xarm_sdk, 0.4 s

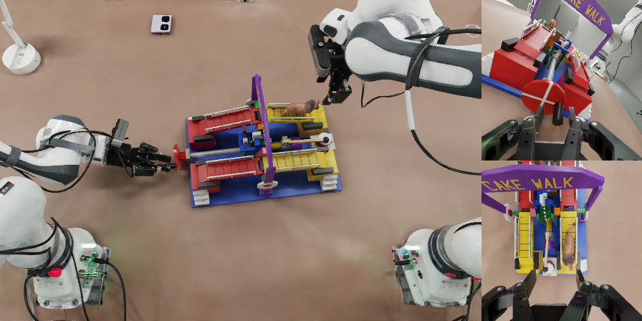R 393 -198 265, -7 18 -98, 99 14 -4, 66. L 256 253 64, -9 -94 -34, -84 -11 52, 42. Camera -94 15 1027, 35 1 -94, 1 -100 -1
right.set_servo_cartesian([392.9, -198.0, 265.5, -177.6, -10.8, 97.8])
right.set_gripper_position(657)
left.set_servo_cartesian([256.1, 253.4, 63.9, 123.1, -51.3, -32.2])
left.set_gripper_position(415)

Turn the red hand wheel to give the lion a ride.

right.set_gripper_position(654)
left.set_servo_cartesian([258.5, 306.1, 84.7, 123.1, -51.2, -32.5])
left.set_gripper_position(414)
